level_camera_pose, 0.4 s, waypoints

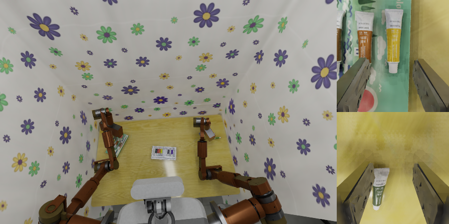R 275 1214 424, 15 99 6, -45 1 89, 27. L -422 1192 387, -11 94 -31, -93 1 38, 30. Camera 1255, -1 89 45, 100 1 0
R569804356515599506455501589027 L395798347489594469407501538030

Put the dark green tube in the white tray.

R579803357515599505468500595027 L395798347489594469407501538031
